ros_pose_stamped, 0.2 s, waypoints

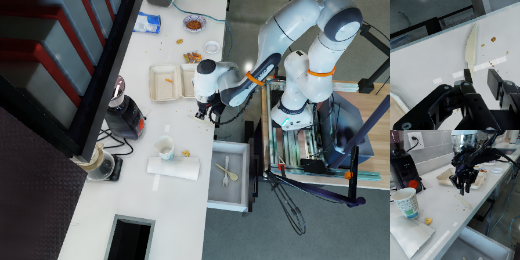R 433 125 71, 1 0 -100, 37 93 1, 28. Camera 407 732 1114, 5 -45 -89, -100 -9 -1
pose: {position: {x: 0.4326, y: 0.1254, z: 0.0713}, orientation: {x: 0.189, y: 0.982, z: 0.003, w: 0.004}}
gripper: {position: 0.0277}

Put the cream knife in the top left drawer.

pose: {position: {x: 0.4483, y: 0.1203, z: 0.0693}, orientation: {x: 0.186, y: 0.983, z: 0.000, w: 0.001}}
gripper: {position: 0.0276}
